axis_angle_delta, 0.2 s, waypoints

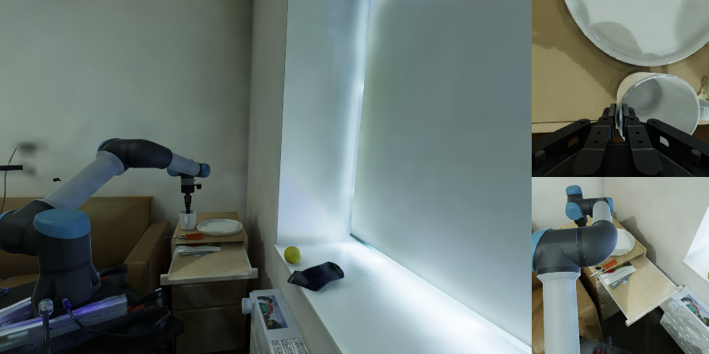R 718 435 118, -5 -6 -100, -65 -76 8, 6. Camera -222 -850 523, 79 60 -13, 61 -79 2

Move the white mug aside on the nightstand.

position: 0.0 0.0 0.9; gripper: 0.0
